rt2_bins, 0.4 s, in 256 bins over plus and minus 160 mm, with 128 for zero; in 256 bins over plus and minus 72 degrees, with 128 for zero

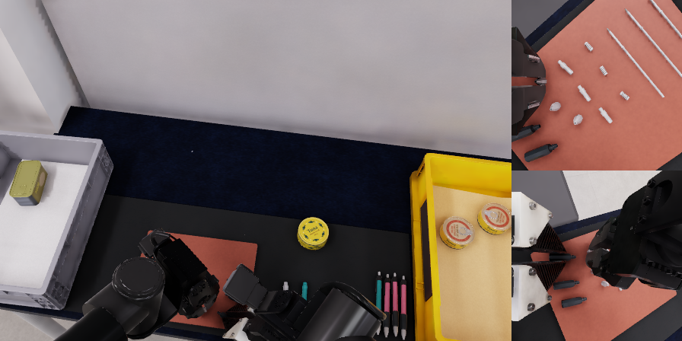R 426 78 24, 18 48 -86, 94 -35 0, 12. L 439 140 20, 3 -3 -100, 78 -62 5, 9. Camera 167 -16 1001, 54 9 -83, 16 -99 0

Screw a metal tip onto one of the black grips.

0 127 121 153 133 121 131 255 127 125 160 120 127 131 241
